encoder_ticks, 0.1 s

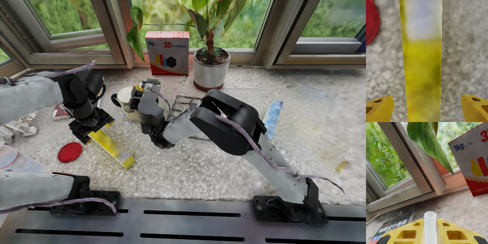R joints 63 142 87 66 43 22, 377 183 155, 93 34 13, 36 -80 -49, 9. L joints -6 72 47 -59 -10 -61, 215 316 88, 13 16 -98, 82 -57 1, 63. Camera -91 -2 560, 60 3 -80, 3 -100 -1
2765,3663,3038,2795,2533,2296,9,1976,2872,2584,1380,1937,1357,63

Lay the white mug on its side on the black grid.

2760,3612,3020,2761,2524,2302,2,1993,2963,2699,1351,1950,1268,59
